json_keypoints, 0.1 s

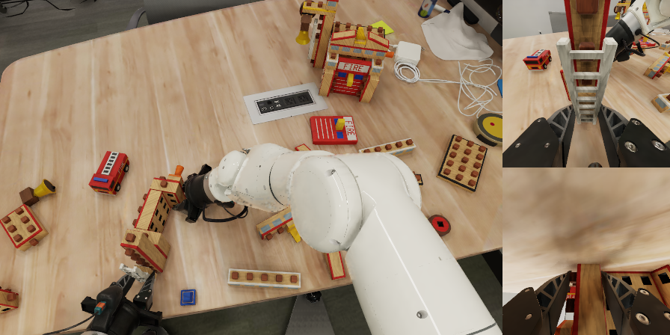R 549 54 22, 30 64 -71, -91 42 -1, 43. L 360 139 66, 75 -35 -55, -42 -91 0, 31. Camera 171 -46 744, 50 -12 -86, -24 -97 0
{"right": {"points": [512.7, -22.3, 106.9, 577.4, 40.9, 22.0, 520.3, 67.2, 21.3]}, "left": {"points": [269.2, 181.1, 132.3, 348.9, 115.7, 65.8, 370.5, 162.1, 65.8]}}

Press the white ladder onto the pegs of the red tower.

{"right": {"points": [512.9, -22.4, 107.0, 558.1, 49.7, 21.8, 539.9, 58.1, 21.6]}, "left": {"points": [271.9, 180.1, 132.0, 358.4, 128.8, 65.8, 366.9, 146.9, 65.8]}}
